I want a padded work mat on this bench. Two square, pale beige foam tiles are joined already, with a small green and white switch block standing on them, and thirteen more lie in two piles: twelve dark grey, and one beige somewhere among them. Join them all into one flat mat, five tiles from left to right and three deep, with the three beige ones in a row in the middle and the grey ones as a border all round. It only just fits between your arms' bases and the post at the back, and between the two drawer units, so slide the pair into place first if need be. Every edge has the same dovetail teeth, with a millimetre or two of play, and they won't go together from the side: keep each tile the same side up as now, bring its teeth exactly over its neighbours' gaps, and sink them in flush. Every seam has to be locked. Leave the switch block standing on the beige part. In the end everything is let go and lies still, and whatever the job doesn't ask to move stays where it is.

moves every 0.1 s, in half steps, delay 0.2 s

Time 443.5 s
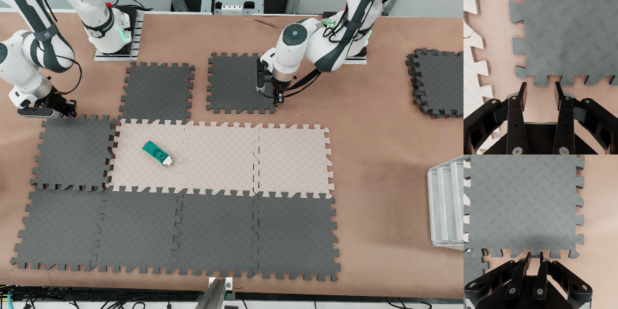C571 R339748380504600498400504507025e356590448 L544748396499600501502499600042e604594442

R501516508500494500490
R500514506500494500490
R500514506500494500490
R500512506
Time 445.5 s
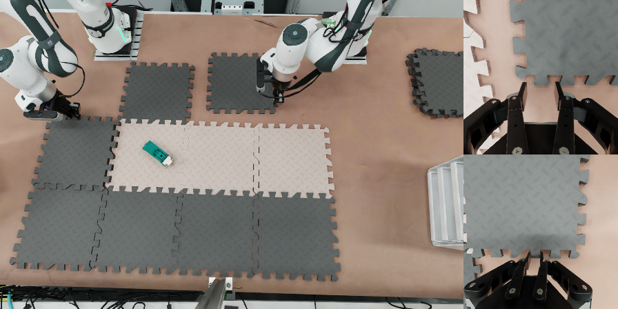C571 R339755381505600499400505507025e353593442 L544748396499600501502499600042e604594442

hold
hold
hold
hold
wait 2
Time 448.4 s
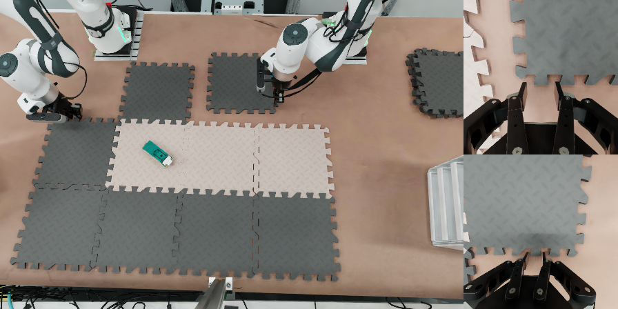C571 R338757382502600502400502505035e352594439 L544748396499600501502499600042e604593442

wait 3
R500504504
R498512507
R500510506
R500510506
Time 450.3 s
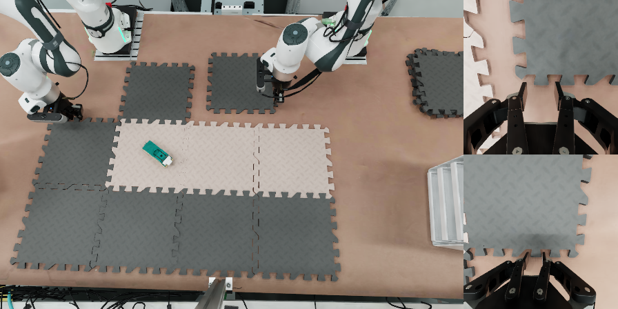C571 R338758381501600501400501504035e352595439 L544748396499600501502499600042e604593442

R497508482
R499508486
R497504493504500499504
R497500499
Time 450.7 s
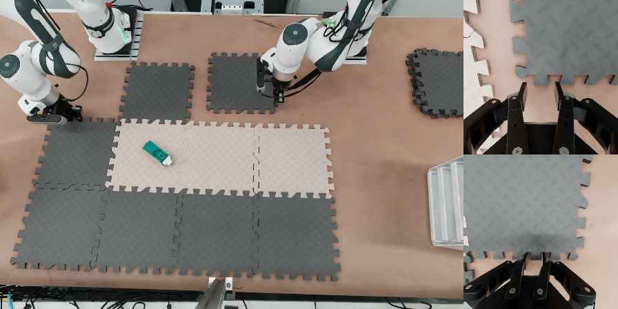C571 R338758379501600500400501505035e352595438 L544748396499600501502499600042e604593442

R497482499504500499506
R497462499
R497430497
R498398494
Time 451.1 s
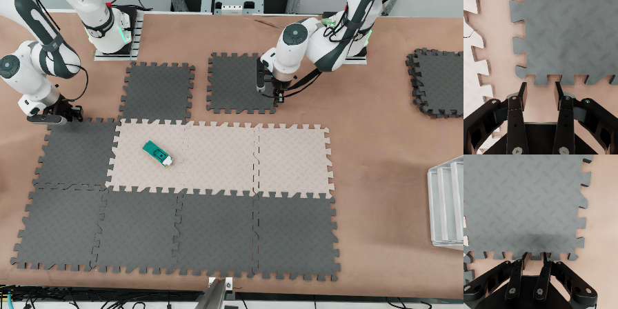C571 R338758379501600500400501505040e352595439 L544748396499600501502499600042e604593442

R500408494
R505430496
R507460502
R509484507500500494500
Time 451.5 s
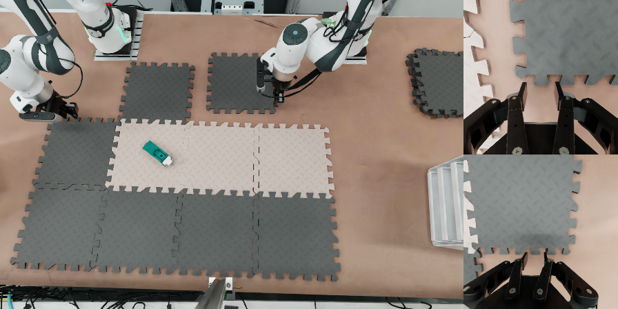C571 R337749378500600502400500505041e355591445 L544748396499600501502499600042e604593442

R507496508
R502500506
hold
hold
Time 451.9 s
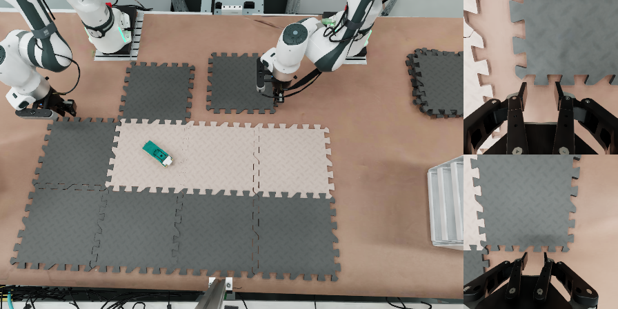C571 R338745379502600501400502505041e357590450 L544748396499600501502499600042e604593442

R500496496
R501496497
R501496497
hold
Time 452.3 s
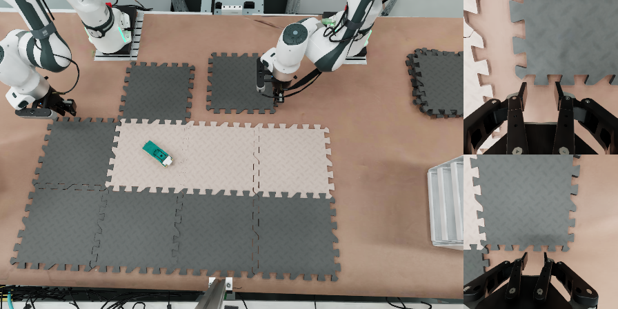C571 R338745379502600501400502505041e357590450 L544748396499600501502499600042e604593442

hold
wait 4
R506480498500498500500 L500476500
R511458496500496500500 L502452499
R537452490498488501500 L523438493500510500500
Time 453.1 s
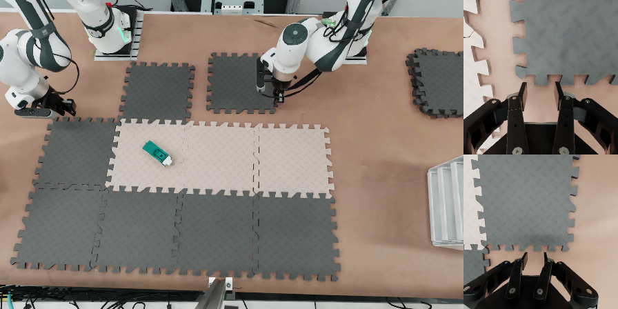C571 R338745379502600501400502505041e358589451 L544748396499600501502499600042e604593443

R562454482496480501500 L547430488502520499500
R584468480496472501500 L573446484504528499500
R596484481496470501500 L592464483504532499500
R598496487498470501500 L603484483504532499500
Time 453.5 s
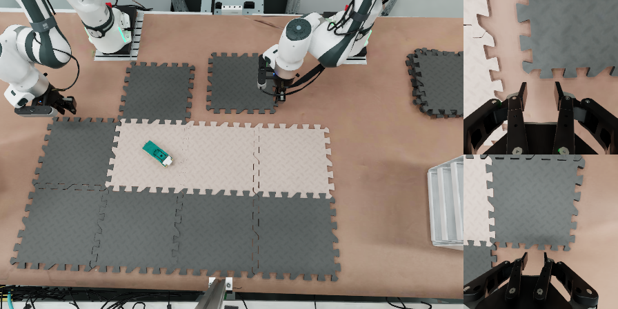C571 R343739378502600501400502499041e361588455 L546741393498600499508501600042e607591447

R594502493497470499500 L604494485504532500500
R592502494497468499500 L602498486504530500500
R590502494496468500500 L597496483505530502500
R591500496496468500500 L594496482503526503500
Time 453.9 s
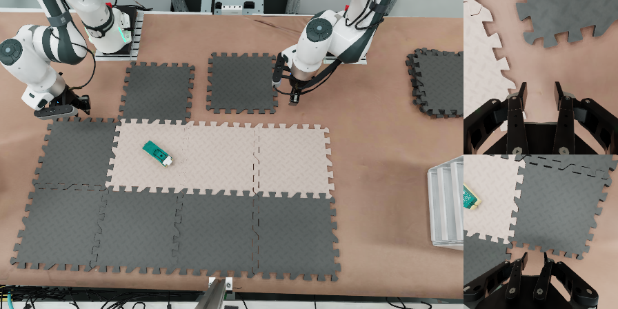C571 R358738375502600500402502483041e365588457 L560738389499600499526501597042e613589453

R593500496494468500500 L592494483503524503500
R594498497494468500500 L593494485503520503500
R594498497493468498500 L594494487503518503500
R593498502493468498500 L594494488503516503500
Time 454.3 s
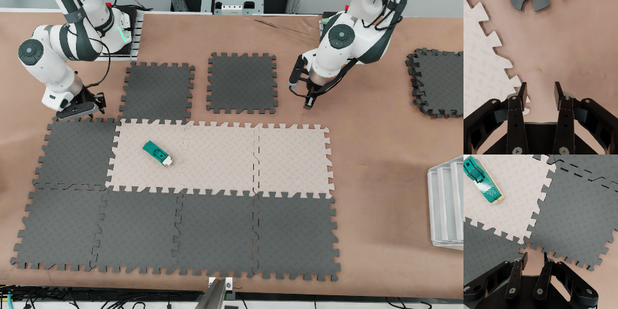C571 R372738375503600501406503467041e367588457 L574739385500600500539500592042e616588454

R591498503493468498500 L595494490501512504500
R593498506493468498500 L595492495501510504500
R594498508493468498500 L595492495501506504500
R595498512492468497500 L595492497
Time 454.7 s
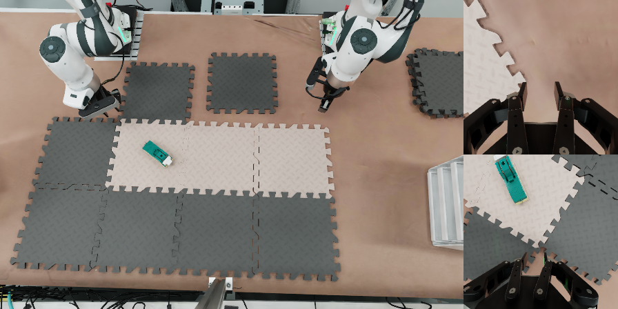C571 R386738377503600500413502451041e370588458 L589739382500600501547499588042e620588456

R594496514492468497500 L597492496501500504500
R593498517492466497500 L599494500501494504500
R592498520492468497500 L600494501501492504500
R592498522494468496500 L601494505501486502500
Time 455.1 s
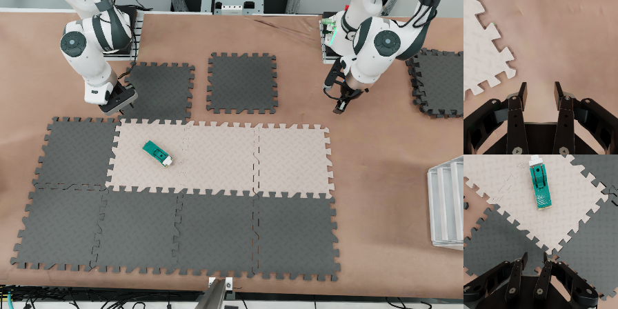C571 R399737379504600499422502437041e372588459 L603739380499600501548500588042e623587457

R593498523494468496500 L600494508501484502500
R595498523494468496500 L601492510501478502500
R596498520494468496500 L601492512501476502500
R600498519496468495500 L601492516501470502500
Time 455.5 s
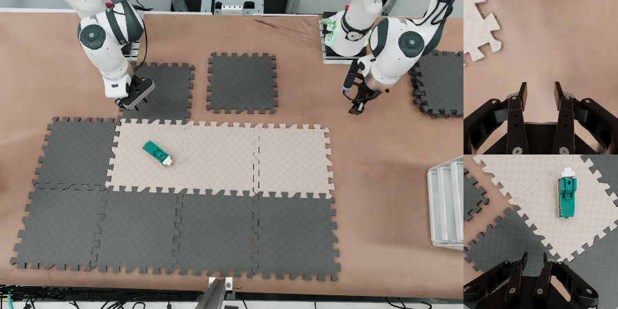C571 R412737384505600498434502425041e374588460 L617739380498600502541500591042e626587459

R602498518496466495500 L602492518501464502500
R605498516496466495500 L599492523501458502500
R605502516498466494500 L596492526500452500500
R608506517498466494500 L591492529500448500500
